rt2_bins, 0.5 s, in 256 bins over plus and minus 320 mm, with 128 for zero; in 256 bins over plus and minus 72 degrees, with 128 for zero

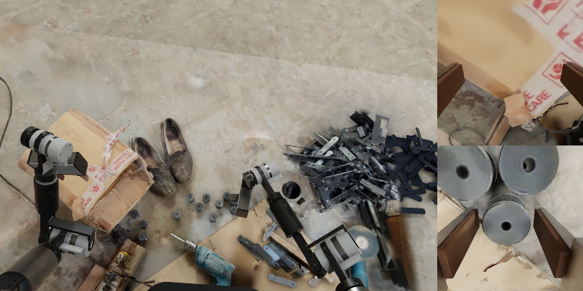R 531 -108 24, 0 0 -100, 99 -13 0, 42. L 491 470 335, 2 -2 -100, 2 -100 2, 74. Camera 79 -25 1445, 45 2 -89, 7 -100 1

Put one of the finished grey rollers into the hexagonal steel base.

0 128 128 135 128 128 128 182 128 128 128 128 128 128 0
